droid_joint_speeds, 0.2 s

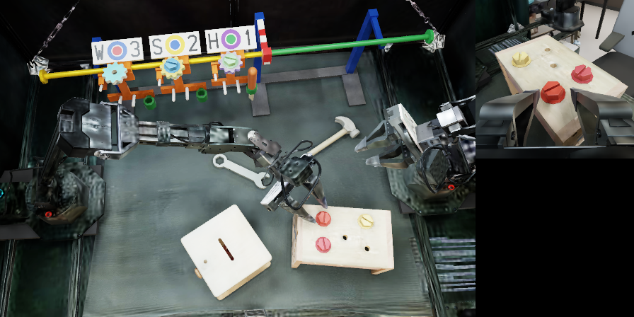R joints 4 -62 52 2 48 -62, -20 -241 260, -8 77 -63, -43 -59 -68, 37. L joints 5 33 -6 -84 45 106, -103 -150 150, -67 -65 -37, -69 72 0, 36. Camera -309 23 1003, 37 -1 -93, -6 -100 -2

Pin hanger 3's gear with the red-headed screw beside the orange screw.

[0.00, 0.00, 0.00, 0.00, 0.00, 0.00, 0.41, -0.02, 0.04, -0.04, -0.06, 0.00, 0.05, 0.43]
